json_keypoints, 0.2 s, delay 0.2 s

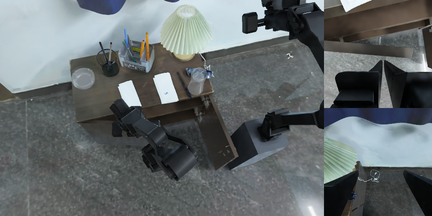R 353 -232 283, 77 -2 -64, 0 -100 2, 86. L 156 277 -29, 21 -5 -98, -23 -97 1, 3. Camera -165 266 900, 39 -11 -91, -26 -97 1
{"right": {"points": [260.6, -229.9, 359.9, 353.4, -179.1, 282.4, 353.0, -284.6, 284.6]}, "left": {"points": [130.3, 283.4, 87.6, 153.2, 265.6, -29.4, 158.4, 288.0, -29.5]}}

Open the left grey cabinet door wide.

{"right": {"points": [260.5, -229.9, 359.8, 353.3, -179.2, 282.4, 352.9, -284.7, 284.7]}, "left": {"points": [139.0, 279.1, 112.9, 154.4, 266.3, -5.8, 156.0, 286.3, -6.1]}}
